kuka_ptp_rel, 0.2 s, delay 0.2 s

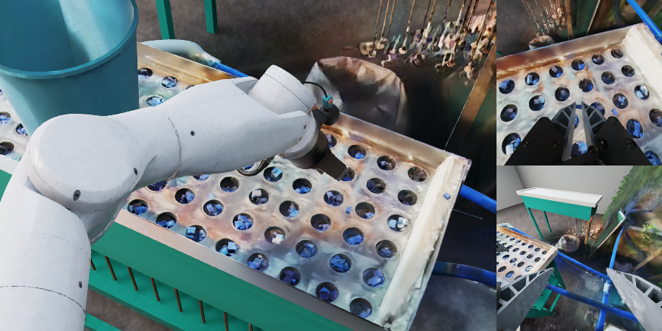R joints -62 -27 71 -104 73 53 -8, 554 -292 240, 78 22 -59, 29 -96 2, 82. L joints 2 -67 28 -53 -108 38 1, 632 129 44, 42 -20 -88, -43 -90 0, 8. Camera 3 2 865, 57 23 -79, 36 -93 -2

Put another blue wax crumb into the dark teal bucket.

L: PTP_REL {A1 -1.30, A2 3.03, A3 -1.25, A4 -3.26, A5 -3.66, A6 0.53, A7 5.89}
L: GRIP(0.0)
